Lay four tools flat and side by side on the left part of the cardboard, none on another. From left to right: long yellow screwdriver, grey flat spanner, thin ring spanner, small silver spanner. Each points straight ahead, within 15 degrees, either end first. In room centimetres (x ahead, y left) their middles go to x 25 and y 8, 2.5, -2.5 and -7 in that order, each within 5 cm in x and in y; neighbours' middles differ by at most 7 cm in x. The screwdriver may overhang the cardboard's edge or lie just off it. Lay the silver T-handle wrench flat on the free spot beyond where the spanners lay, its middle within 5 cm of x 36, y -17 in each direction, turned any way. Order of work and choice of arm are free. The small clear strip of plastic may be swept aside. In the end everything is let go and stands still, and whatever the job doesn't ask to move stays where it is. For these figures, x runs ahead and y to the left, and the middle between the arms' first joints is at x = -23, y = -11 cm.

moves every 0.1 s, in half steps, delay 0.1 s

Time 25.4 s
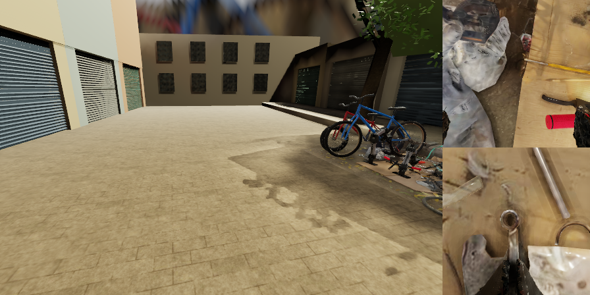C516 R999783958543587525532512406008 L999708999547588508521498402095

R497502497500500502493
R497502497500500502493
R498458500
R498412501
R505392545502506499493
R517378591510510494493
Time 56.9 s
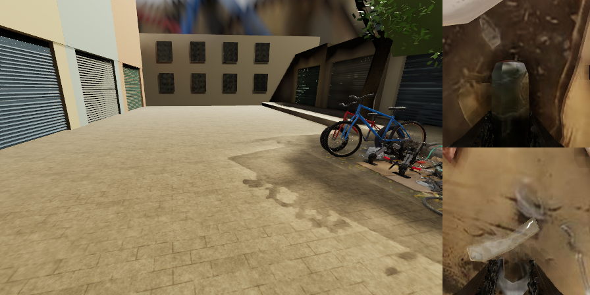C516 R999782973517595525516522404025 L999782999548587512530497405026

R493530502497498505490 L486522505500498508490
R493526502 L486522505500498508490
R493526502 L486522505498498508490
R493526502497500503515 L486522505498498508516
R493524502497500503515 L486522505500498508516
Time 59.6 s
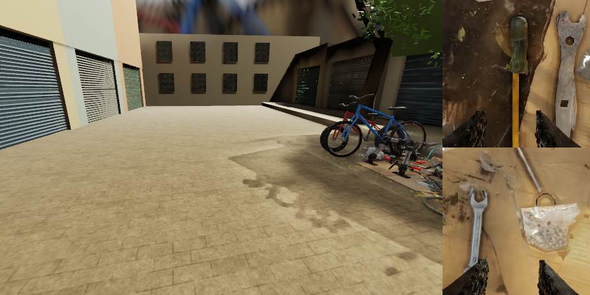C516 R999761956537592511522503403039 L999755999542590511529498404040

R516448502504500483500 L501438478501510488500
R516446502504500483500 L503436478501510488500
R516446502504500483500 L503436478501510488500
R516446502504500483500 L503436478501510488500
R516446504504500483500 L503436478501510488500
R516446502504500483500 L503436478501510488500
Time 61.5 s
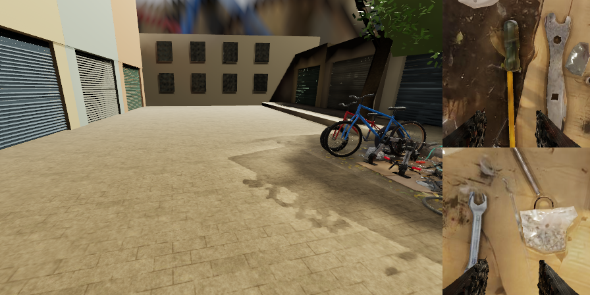C516 R999760956539592511522502403039 L999750999544589510525499403040

R512454503505500487500 L508478500500500494500
R512454503505502487500 L508480500500500494500
R512454503505502487500 L509480498500500494500
R512456503505502487500 L509480498500500494500
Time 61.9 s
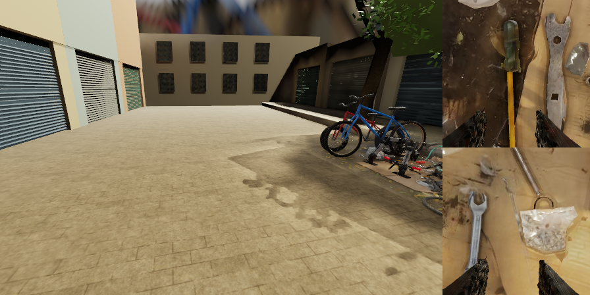C516 R999760956539592511522502403039 L999750999544589510525499403040

R512456503505500487500 L508480500500500494500
R512456503505502487500 L508480500500500494500
R512454503505502487500 L506480500500500494500
R512454503505502487500 L508480500500500494500
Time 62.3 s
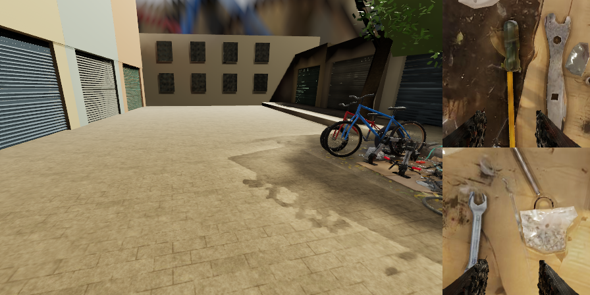C516 R999760956539592511522502403039 L999750999544589510525499403040

R512454503505502487500 L508480500500500494500
R512456503505502487500 L509480498500500494500
R512456503505502487500 L508480500500500494500
done
